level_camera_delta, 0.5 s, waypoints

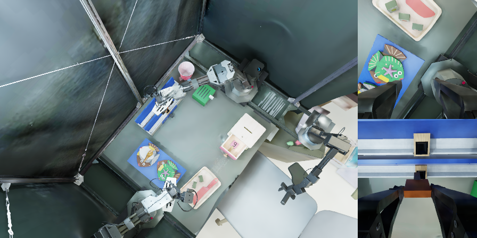R -85 1363 373, -1 100 -1, 63 1 78, 38. L -59 1279 -81, 0 100 0, -13 0 -99, 52. Camera 1511, -1 97 22, 100 1 0

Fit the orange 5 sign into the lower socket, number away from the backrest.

R501505499500499499490 L500499501501500499501
